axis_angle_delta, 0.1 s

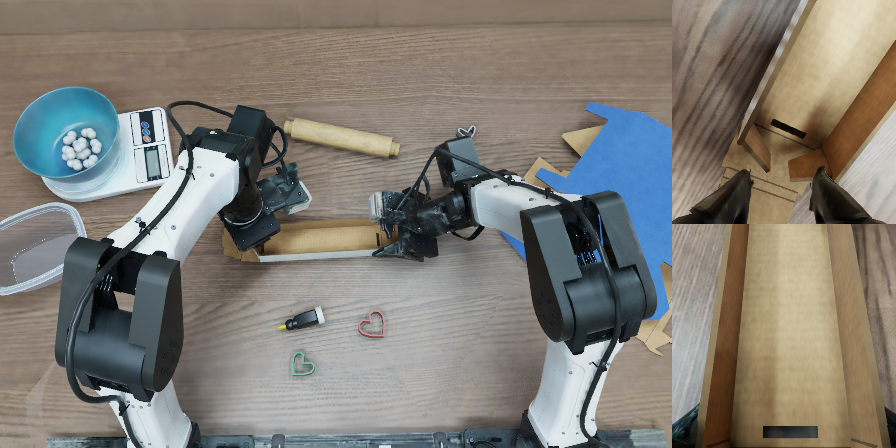R 336 -44 20, -5 76 -64, 100 6 -2, 55. L 330 155 64, -5 -1 -100, -86 -51 5, 26. Camera 26 22 900, 36 0 -93, -2 -100 -1

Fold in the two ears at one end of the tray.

right position: 0.1 -0.2 -0.3; rotation: -0.90 -0.25 -0.36 1.2; gripper: 5.2
left position: 0.1 1.0 0.9; rotation: 0.04 -0.01 1.00 33.0; gripper: 2.5
